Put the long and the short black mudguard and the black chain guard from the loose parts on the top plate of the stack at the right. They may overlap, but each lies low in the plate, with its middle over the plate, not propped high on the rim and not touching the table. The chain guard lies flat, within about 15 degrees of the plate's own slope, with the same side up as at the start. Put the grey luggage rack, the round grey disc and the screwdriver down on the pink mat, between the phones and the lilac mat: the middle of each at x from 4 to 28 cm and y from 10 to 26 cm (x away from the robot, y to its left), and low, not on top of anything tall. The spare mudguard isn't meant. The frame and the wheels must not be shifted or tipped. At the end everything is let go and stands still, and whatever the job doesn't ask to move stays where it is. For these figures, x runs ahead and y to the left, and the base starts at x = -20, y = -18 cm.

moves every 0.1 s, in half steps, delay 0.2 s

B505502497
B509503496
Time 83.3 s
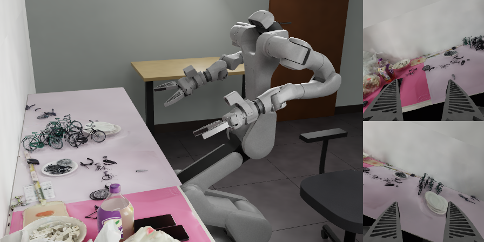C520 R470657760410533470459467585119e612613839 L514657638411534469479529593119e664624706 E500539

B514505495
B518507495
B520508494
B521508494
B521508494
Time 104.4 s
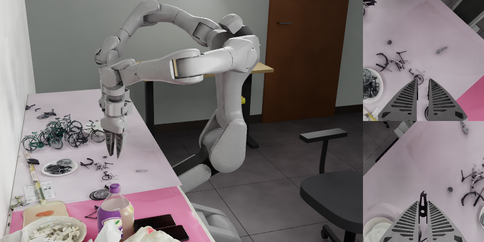C520 R419683718501600503455503411018e462565781 L432681647492599513588513454027e501566586 E500539

R488496561494508501500 L480506559496498501500e458478558
R488496561493508503500 L475500556495500505500
R484498562493510503500 L475502556493500503500
R482500560493510503500 L479506557494500501500
R478502561493510503500 L481510557494500499500
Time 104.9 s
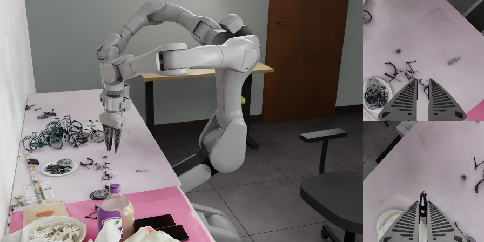C520 R417683735500600500450500413018e470566793 L427682661491599509588513455027e491564598 E500539

R478502563493510503500 L483514558493500496500e463494580
R474504562491510502500 L481516557493500496500e466494587
R472506561491510502500 L473510557494500499500
R472510561491512502500 L473514555495498497500
R470512559491512502500 L479522555495498495500
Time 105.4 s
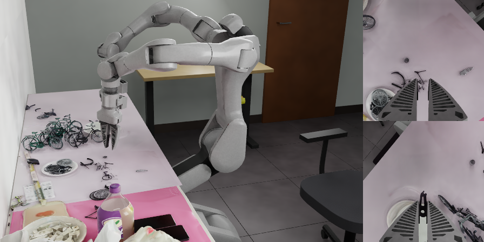C520 R413684751499600494444495417018e477570802 L422685675492600503588509454027e483564616 E500539

R471516555493510503500 L480526551497498495500e484514589
R479520548494508501500 L484526542497498495500e490512580
R483518539496508499500 L478514534
R491512523 L491510523
R491510512496504501500 L497514514499498496500
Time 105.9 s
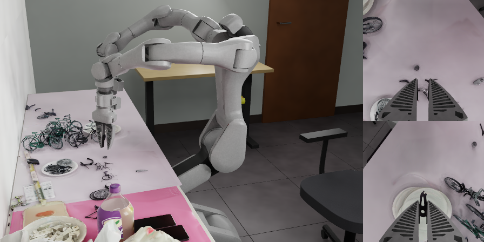C520 R406687764496599489438489422018e481575805 L415689685495600500590504456027e479567635 E500539

R488510509 L493516511e501508539
R486510515 L493516513500498498500e501506539
R487506511498502500500 L489506514502498500500
R488504508 L490504510
R489506504496502501500 L496510507500498498500
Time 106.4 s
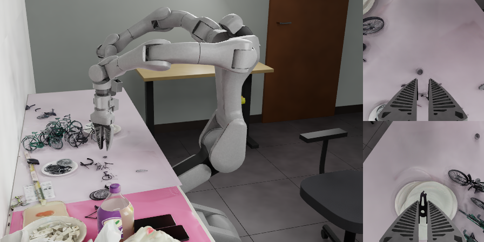C520 R404690769496599487436487424018e480577805 L414693688497600499590502457027e478570643 E500539

R489504502 L498512508
R491504502 L499512506500498498500
R489504502498502502500 L497510503e503504523
R492502500 L500508502500498498500e503500521
R494500499 L492496506
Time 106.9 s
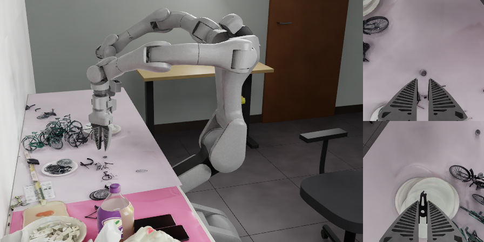C520 R403691771496599486436486425018e480578805 L412694690497600500591502459027e478572647 E500539

R495500497 L495498503
R495500497
R495498495
R495498495
R497500497
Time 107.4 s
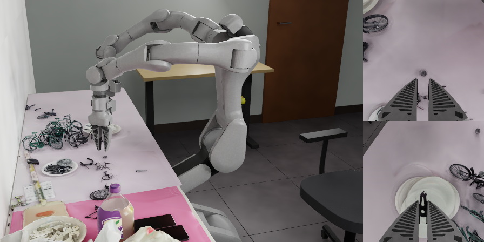C520 R402691771495599485435486425018e480578804 L412695690498600500592502460027e479572649 E500539

hold
hold
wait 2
R499518494 L506522512
R500536492 L509544523
R503540497 L511548517
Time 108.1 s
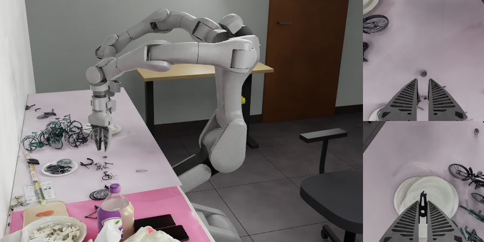C520 R402691771495599485435485425018e480578804 L412695690498600500592502460027e479572649 E500539

R502532502 L505538503
R501522504 L501524496
R501516504 L500516498
R499512504 L498510498
R499508504 L498508498
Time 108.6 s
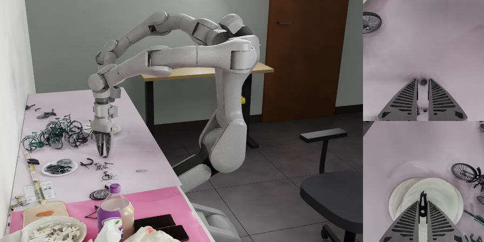C520 R402699769495599484435485426018e478581803 L413703693498600500592502460027e479578653 E500539

R499504504 L498506498
R499502504 L498506498
R499502504500500500514 L498504498500500502495
R499502504500500500508 L498502498500500502495
L499500494498500500490
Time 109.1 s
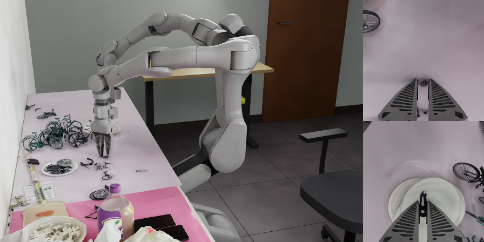C520 R402700769495599484435485426020e478581803 L413704693498600500592502460026e479579653 E500539

L497500495498500500490
L502502498500500500492
L504502499500500500492
L502502498500500500495
L502502498500500500495
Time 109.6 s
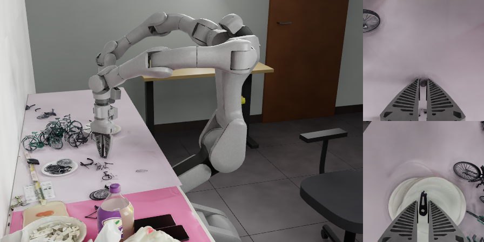C520 R402700770495599484435485426026e478581803 L413704693498600500592502460017e479579653 E500539

R500490500 L502492498500500500505
R500480500 L502482498
R497456495 L501456496
R498438491 L503438495
R496426472 L509426477
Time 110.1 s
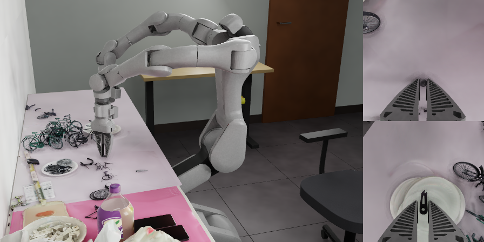C520 R402698770495599485435486425026e478580803 L413702693497600500591503459017e479576650 E500539

R497422458e507482506 L517422463
R495430441e500482498 L525428444
R494438427 L529434435
R496464454 L516458456
R496482483 L500482482e506480493
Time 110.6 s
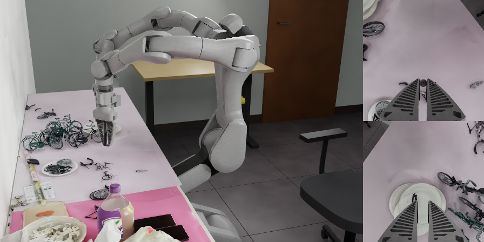C520 R402681761496599484435485426026e479576804 L419686685498600500591502459017e480562640 E500539

R500496498 L498498498e502494509
R500496498 L497496503
L499496504
L499498504
hold
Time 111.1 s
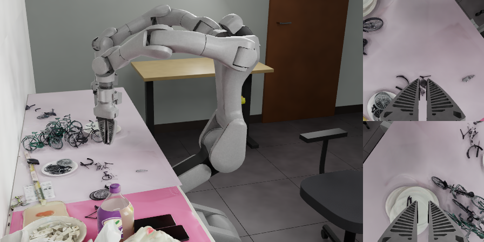C520 R401678757495599484435485425026e478574803 L420683681497600500591502460017e481557635 E500539

hold
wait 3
R499496485500506498500 L510500484
R496492472500512498500 L517500469
R491486457502514500500 L526500448
R488482446502516500500 L530500439
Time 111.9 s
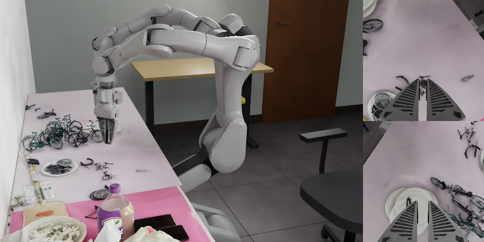C520 R401678756496599484433485427026e478574803 L420683681497600500591503459017e481556634 E500539

R487480440500516500500 L533500436
R489484440502516498500 L533498436
R491490439502516498500 L533498436
R495496439500514498500 L531498435
R497498440500514498495 L530500433
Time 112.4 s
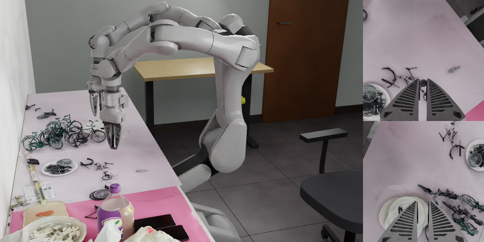C520 R399674743494599486423487438026e474570798 L429683668498600501591502459017e485551621 E500539

R495500439501514496495 L528500432498498502500
R498504438501514496500 L529500437
R497508442500514498500 L528500439
R497512440500512498500 L530502439e534502440
R502514439501512496500 L530502439e537504439
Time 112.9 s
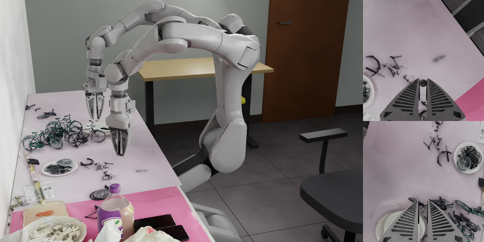C520 R398673727495599487414489450021e466567789 L438684651498600500592501460017e492547607 E500539

R501518441501512496500 L537504439
R499520442500512498500 L537504439
R501524443500512498495 L532504442
R503526443501512496495 L529504443
R505528444503512497500 L529506443
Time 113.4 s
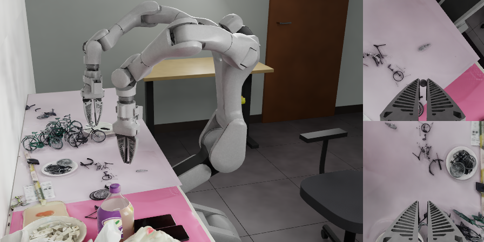C520 R398676712496599487409491460020e460568779 L447685636498600500592501460017e501547594 E500539

R505532444502510498500 L529506443502498500500e546514449
R506534446502510498500 L529508443e548518451
R506536448503512497500 L536514441
R506538448505512497500 L533514444
R508540448504512499500 L531514445
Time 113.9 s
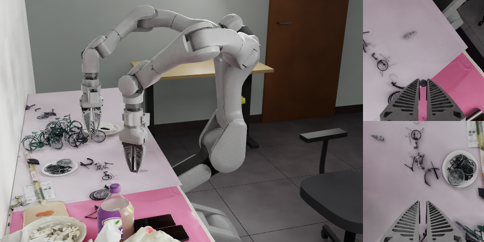C520 R400682699497599489405494470016e455572767 L455687621498600500592502461017e512549583 E500539

R509538451504512499500e488542446 L530514449
R507534459505510497500e493542451 L524514458
R509534471505508497500 L518512465
R506528475504508499500 L515510471
R505520477502506498500 L512510476
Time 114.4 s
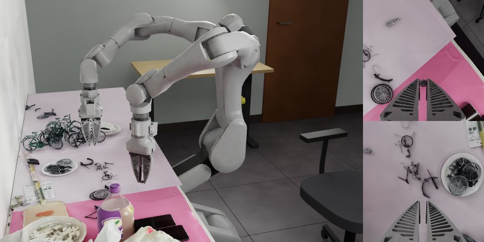C520 R401689689498600493402496480016e452579754 L462691610498600500592502461017e521551577 E500539

R504516480500504498500 L509508479
R504514482500504498500 L506508483
R504512484 L505506485
R503510486500504500500 L505506487
R505510489 L503506488
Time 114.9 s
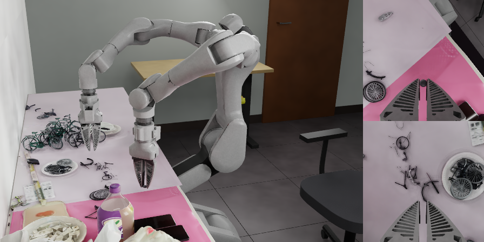C520 R401693685498600496401498485016e452583747 L465694605498600501592502461017e526553574 E500539

R503510488502502498500 L503506486
R501510486502502498500 L505506487e510514490
R500508490 L502504490e510512492
R501506496 L505506497
L504504499
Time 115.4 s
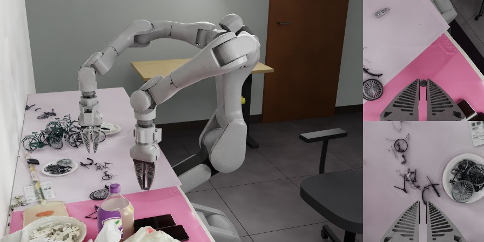C520 R402695683499600497401499487016e452585743 L466695602498600501592502461017e527555573 E500539

L503502497
L501502496
hold
hold
hold
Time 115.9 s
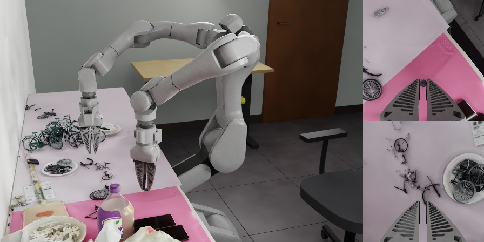C520 R402695682499600498401499487016e453586743 L466695602498600501592502461017e528556572 E500539

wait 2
R502522490500504500500 L502518500
R502544480500506500500 L502536500
R507548485 L500538500
R510538494 L499532496
R505524497 L499522496
R502516498 L497516495
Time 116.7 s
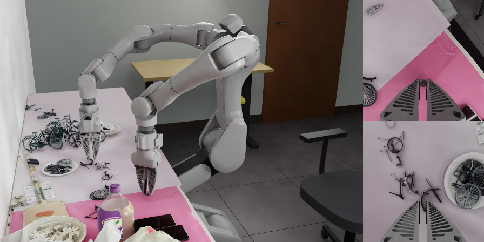C520 R402702680498600498401498490016e453590739 L467701603499600501592502460017e525558573 E500539

R502510498 L495510497
R502506498 L495506497e501512496
R502504498 L495504497e503510495
L503506497
R500502500500500500495 L501502496498498500514
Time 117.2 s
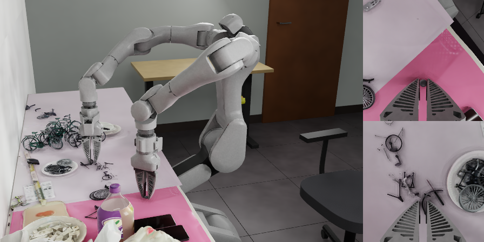C520 R402705680499600498401498490016e454592739 L467703603498600501592502460017e524559573 E500539

R500502500500500500495 L499500496498498502510
R500502500500500500493 L498500498500498500506
R500502500500500500495
R500500500500500500495
L503502503
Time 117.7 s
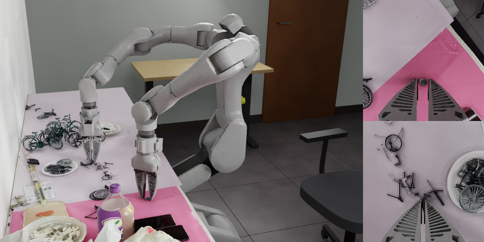C520 R402705680499600498401498490005e454593739 L467704602498600500592502461026e524560573 E500539

L503502503
hold
R500500500500500500505
R500490500 L502490500
R502480500 L500480500
R499456504 L495456503
R498438508 L493440505
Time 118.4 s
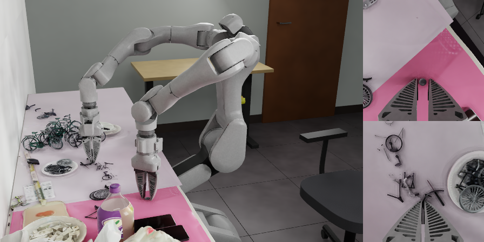C520 R402705680499600498401498490003e453592739 L467703602499600500592501461026e525559573 E500539

R495424523 L478428516
R493418539 L465424527
R491424559e497454567 L450430538
R489434575e501460576 L445440543
R493460548 L466470521
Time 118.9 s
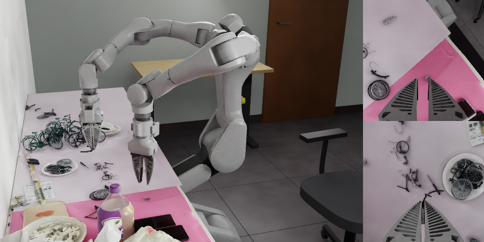C520 R403690685499600497401499489003e452582746 L463688607499600502592502461026e527554573 E500539

R492482519 L492494500
R498496508 L499500494
R499498506 L499500494
R497498505 L499500496
R497498505 L499498496
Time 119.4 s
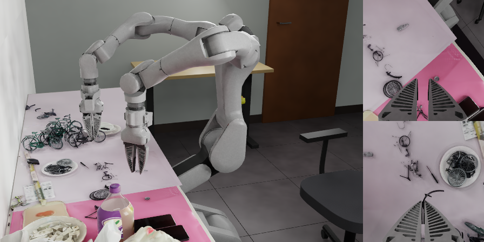C520 R402684692499600497401499490003e453578754 L457682612498600501592502460026e522550577 E500539

R497498505 L499498496
R497498503
hold
hold
hold
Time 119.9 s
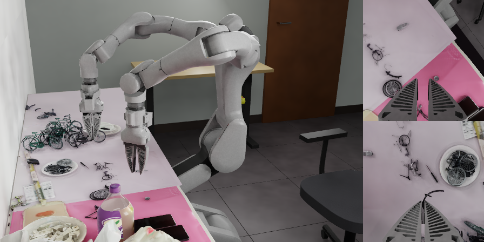C520 R402683693499600497401498490003e453577755 L457682611498600500592502461026e521550577 E500539

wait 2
R512496511498504500500 L487500513500494500500
R523492524496508499500 L474502525502488498500
R534484532495512497500 L461504538504482499500
R535478537493514496500 L455506545505478497500
R533476542492518498500 L454508547505478497500
R533478546492520498500 L454510547505480497500
R528480549494524499500 L454510547504480499495
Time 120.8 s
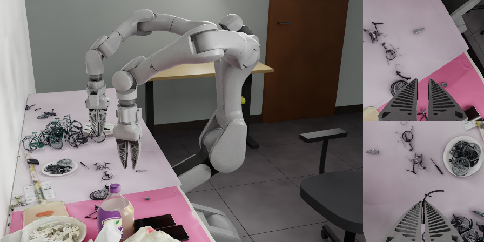C520 R408681701500600495400500500003e455575765 L449681619499600504597502475026e513549582 E500539

R523480552494524499500 L452510549504480499495
R518482555496526499500 L452512549504480499500
R514484555496528499500 L452512549506480499500
R510488556496530499500 L454512549506478499500
R509490559495532497500 L452512549504478499500
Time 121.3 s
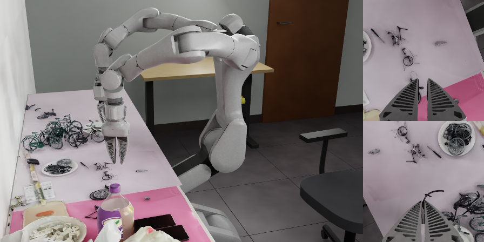C520 R414677715500600491402501521003e460575780 L436682631499600508600502494021e502552591 E500539

R507496561497532497500e529494544 L452514549504480499495
R502500562497532497500e528490539 L452514551506480499495
R485492558496534501500 L454514549506478499500
R485496558496536499500 L454516549506478499500
R487502559498536498500 L454518549506478501500e468540532
